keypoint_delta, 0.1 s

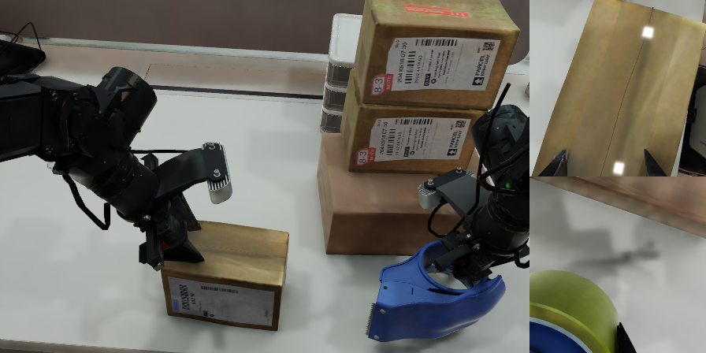R 275 550 418, -3 99 15, 90 -4 44, 21. L -70 510 422, 55 83 8, 17 -2 -98, 48. Camera 623, 2 69 73, 100 -3 0

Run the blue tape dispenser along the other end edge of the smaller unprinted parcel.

R487469498526495537488493520 L498513494488506486485512494
